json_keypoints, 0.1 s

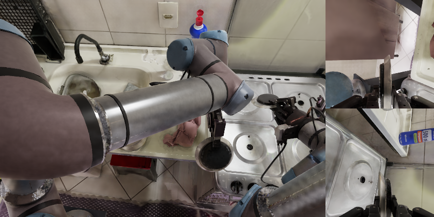R 490 -329 166, 81 26 -53, 50 16 85, 22. L 306 -109 222, -73 -13 -67, 66 12 -75, 22. Camera 77 -1 835, 47 10 -88, 11 -99 -5
{"right": {"points": [393.0, -360.5, 229.1, 479.7, -332.7, 148.2, 500.6, -325.8, 183.8]}, "left": {"points": [394.6, -93.2, 301.6, 320.1, -106.4, 206.2, 292.7, -111.2, 237.3]}}

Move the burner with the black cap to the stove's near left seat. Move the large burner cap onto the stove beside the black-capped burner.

{"right": {"points": [432.7, -461.7, 202.3, 525.9, -432.1, 132.1, 535.9, -428.9, 149.7]}, "left": {"points": [424.1, -186.8, 260.1, 339.6, -211.0, 177.8, 327.5, -214.5, 193.8]}}
